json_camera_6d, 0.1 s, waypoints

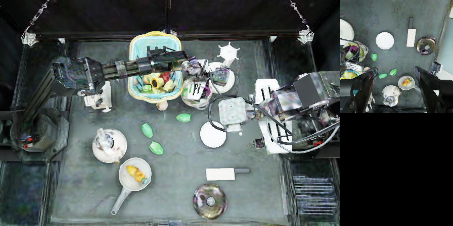R 199 35 575, -10 31 95, 5 95 -31, 61. L 133 -79 895, 47 39 79, 25 -92 30, 35. Camera 910, 1 -31 -95
{"right": {"position": [0.199, 0.035, 0.575], "rotation": [0.994, -0.017, 0.110, 0.050, 0.951, -0.306], "gripper": 0.061}, "left": {"position": [0.133, -0.079, 0.895], "rotation": [-0.845, -0.055, 0.531, 0.251, -0.919, 0.305], "gripper": 0.035}}

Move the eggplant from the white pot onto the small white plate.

{"right": {"position": [0.199, 0.036, 0.575], "rotation": [0.994, -0.016, 0.111, 0.050, 0.951, -0.305], "gripper": 0.061}, "left": {"position": [0.136, -0.087, 0.883], "rotation": [-0.833, -0.043, 0.551, 0.243, -0.924, 0.294], "gripper": 0.000}}
